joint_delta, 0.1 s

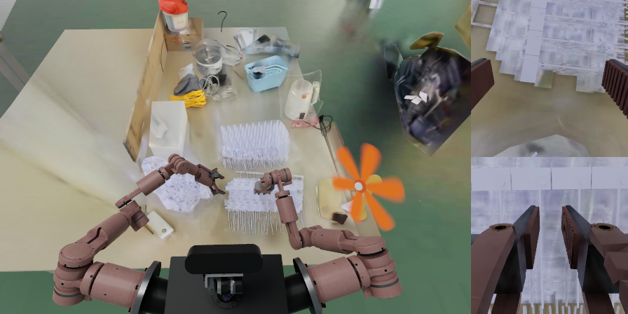R joints -61 111 96 -85 -18 94 15, 478 -171 44, 30 -2 -95, -6 -100 1, 18. L joints -137 -94 130 -59 -56 62 41, 500 24 86, 4 -61 -79, -100 -6 0, 81. Camera -138 -23 1267, 57 -1 -82, -2 -100 0

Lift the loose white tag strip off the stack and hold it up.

R503501501510499493504499
